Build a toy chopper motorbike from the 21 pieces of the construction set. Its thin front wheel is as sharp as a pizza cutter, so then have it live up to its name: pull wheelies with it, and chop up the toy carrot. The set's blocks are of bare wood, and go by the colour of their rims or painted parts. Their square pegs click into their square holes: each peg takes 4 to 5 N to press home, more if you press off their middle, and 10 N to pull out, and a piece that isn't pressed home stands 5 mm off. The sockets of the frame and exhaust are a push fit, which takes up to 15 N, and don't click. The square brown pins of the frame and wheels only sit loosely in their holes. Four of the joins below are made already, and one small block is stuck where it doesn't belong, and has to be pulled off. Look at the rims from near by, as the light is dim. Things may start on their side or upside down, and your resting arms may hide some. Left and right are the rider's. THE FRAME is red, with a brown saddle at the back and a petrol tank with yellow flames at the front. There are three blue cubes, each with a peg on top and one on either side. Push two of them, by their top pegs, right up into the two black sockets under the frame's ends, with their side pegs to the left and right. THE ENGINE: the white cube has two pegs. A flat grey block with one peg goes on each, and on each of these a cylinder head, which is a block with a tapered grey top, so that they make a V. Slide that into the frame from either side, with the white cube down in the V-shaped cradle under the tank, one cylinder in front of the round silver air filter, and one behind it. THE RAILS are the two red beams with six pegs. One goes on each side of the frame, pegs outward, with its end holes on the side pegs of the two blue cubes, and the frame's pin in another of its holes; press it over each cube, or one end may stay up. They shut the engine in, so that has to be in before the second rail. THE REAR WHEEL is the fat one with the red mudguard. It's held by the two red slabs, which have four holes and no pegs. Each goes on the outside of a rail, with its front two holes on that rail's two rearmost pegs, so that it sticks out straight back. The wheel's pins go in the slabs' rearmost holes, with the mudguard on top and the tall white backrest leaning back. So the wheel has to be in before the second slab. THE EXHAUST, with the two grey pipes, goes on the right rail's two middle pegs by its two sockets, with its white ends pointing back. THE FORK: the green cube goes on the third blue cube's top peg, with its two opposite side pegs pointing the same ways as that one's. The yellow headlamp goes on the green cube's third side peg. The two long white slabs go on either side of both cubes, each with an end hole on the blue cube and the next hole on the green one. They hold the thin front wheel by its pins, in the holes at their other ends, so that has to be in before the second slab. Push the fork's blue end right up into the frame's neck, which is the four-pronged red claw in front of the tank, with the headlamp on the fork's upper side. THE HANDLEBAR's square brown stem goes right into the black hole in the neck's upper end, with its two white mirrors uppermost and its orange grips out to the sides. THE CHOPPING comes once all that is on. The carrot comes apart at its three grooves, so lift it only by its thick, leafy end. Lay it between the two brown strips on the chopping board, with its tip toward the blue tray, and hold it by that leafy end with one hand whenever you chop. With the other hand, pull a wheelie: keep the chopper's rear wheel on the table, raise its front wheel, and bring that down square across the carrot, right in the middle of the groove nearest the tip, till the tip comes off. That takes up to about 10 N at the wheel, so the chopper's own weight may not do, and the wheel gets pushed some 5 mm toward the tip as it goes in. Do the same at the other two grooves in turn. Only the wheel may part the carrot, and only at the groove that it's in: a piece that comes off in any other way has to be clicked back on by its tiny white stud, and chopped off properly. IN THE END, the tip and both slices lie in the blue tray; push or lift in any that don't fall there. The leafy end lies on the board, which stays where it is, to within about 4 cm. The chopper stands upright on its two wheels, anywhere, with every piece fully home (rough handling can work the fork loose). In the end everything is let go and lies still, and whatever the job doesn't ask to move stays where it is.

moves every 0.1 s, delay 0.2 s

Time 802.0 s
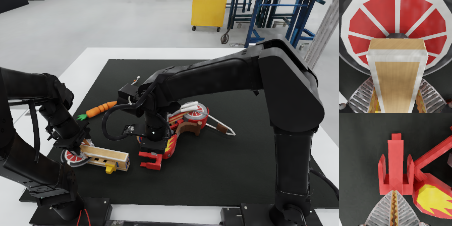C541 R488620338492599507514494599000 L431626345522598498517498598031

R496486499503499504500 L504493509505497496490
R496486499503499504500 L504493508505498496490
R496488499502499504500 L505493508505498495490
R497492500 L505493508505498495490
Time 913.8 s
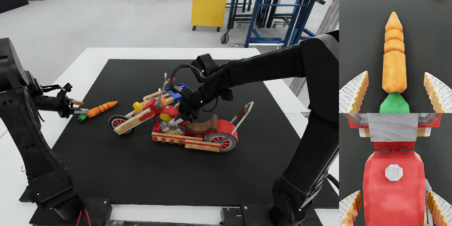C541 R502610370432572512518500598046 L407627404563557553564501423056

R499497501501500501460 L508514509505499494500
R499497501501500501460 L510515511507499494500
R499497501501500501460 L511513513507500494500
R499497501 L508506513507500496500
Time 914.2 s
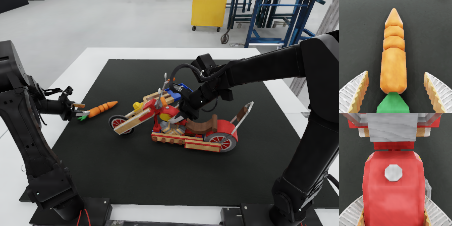C541 R502610370432572512518500598042 L407631404564555554565499424056

R499497502 L508503513507501498500
R499497501 L509502511506502499500
R499497501 L510503509504502499500
R499497501 L510505508503502499500
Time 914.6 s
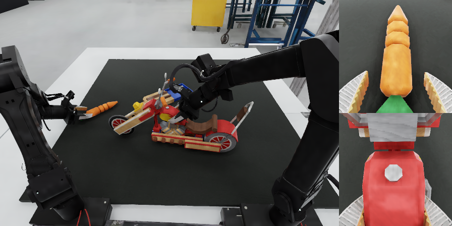C541 R502610370432572512518500598042 L408636406565550558567499426056

R499497501 L510505507502502499500
R499497501 L510504506
R499497501 L510503505
R499497501 L509502505
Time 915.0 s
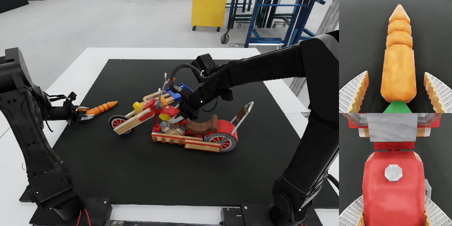C541 R502610370432572512518500598042 L409638408565549559567499426056

R499498501 L508501504
R499497501 L508500503
R499498501 L508499503
R499498501 L508498503
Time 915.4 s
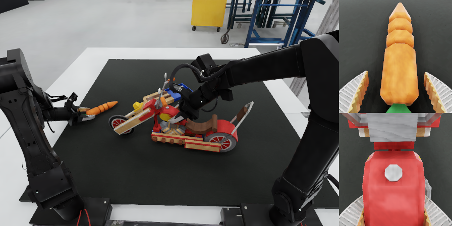C541 R502610370432572512518500598042 L409639408565548559567500426056

R499498501 L508498503
R499498501 L508498502
R499497501 L508498502
R499498501 L508499502
R499498501 L508498502
R499498501 L508498502
R499498501 L508499502
R499498501 L508498502
R499498501 L508499502
R499498501 L508499502
R499498501 L508498502
R499498501 L508498502
R500498501 L508499502
R500498501 L508499502
R500498501 L508498502
R500498501 L508498502
R500498501 L508498502
R500498501 L508499502
R500498501 L508499502
R500498501 L507498502
R499498501 L506499502
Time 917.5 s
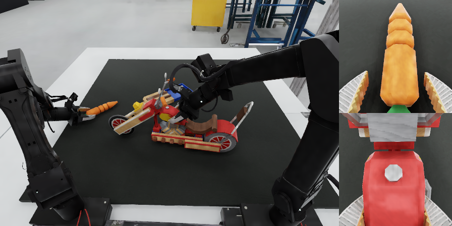C541 R502610370432572512518500598042 L410639408565548559567500426056

R499498500 L505499502
R499498500 L505499502
L505499502
L505499502
L505499501
L504499501
L502499501
hold
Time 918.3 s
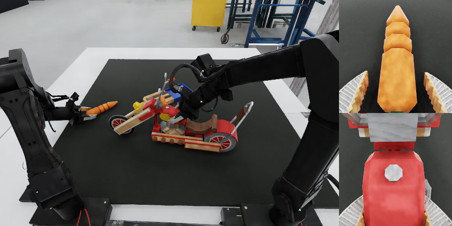C541 R502610370432572512518500598042 L411639409566548558566500425056

hold
L502499501501500500494
L502498501501500500494
L502498501500500500491
L501497501500500500494
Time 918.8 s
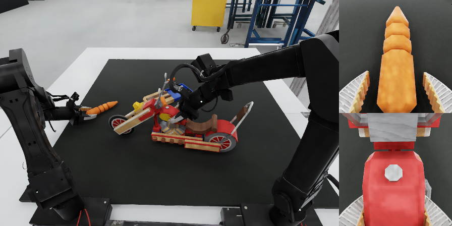C541 R502610370432572512518500598042 L411639409566547558566500425051

L500497502
L500497501
L500497501
L500497501
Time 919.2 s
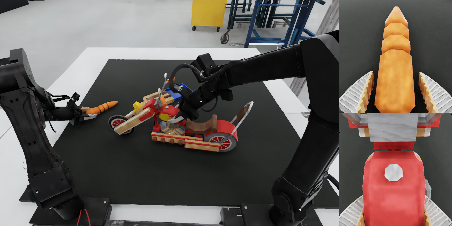C541 R502610370432572513518500598042 L412639409566547558566500425046

L500497501501500500495
L500497501501500500495
L500497501
L500498501
L500498501
L500498501
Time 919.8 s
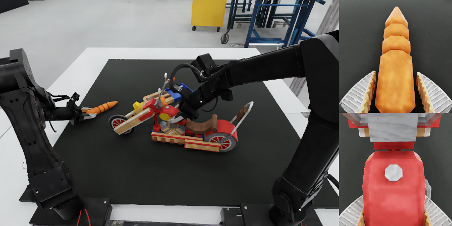C541 R502610370432572513518500598042 L412639409566547558566500425041

L500498501500500501460
L500498501500501501460
L500498500500501501468
L500498501501500501468
L500498501501500501468
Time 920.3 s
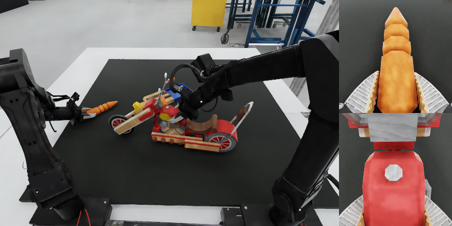C541 R502610370432572513518500598042 L412639409566547558566500425034

L500498501
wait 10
R501499500 L500497500
R501498500500500501490 L500495500
R502496499500500503490 L500492500
R503493498501500505490 L500488501
R504490498501499508490 L499483501
R504488499500499510490 L498479501
R503486499500498511490 L498476500
R500483498500497512490 L498475500
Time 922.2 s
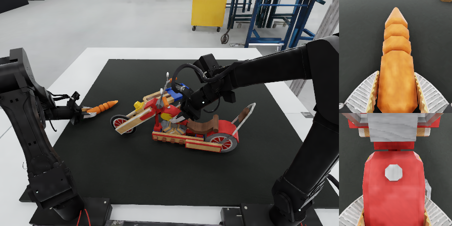C541 R504609370431570515520498598042 L412637409566547558566501425034

R499480496501496513490 L498474500
R498479496501496514490 L497473501
R498480496501496514490 L497474501
R498480496501495514490 L496475503
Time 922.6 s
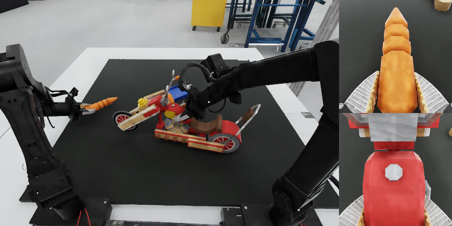C541 R507607370427566517521498598042 L413631408566547558566500425034

R498482497500496513490 L495478504
R497484497500496512490 L494480505
R496486497500496510490 L494483506
R495488497500496509490 L494484506
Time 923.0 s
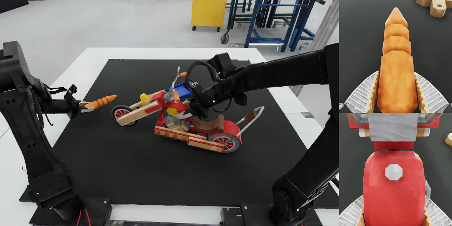C541 R508604369423561518521498598042 L413628408567547557566498425034

R494490497499496508490 L494484506
R494490497499496507490 L494484506503500502490
R494491497499496507490 L493485506503500502490
R494491497499496507490 L493485507503500502490
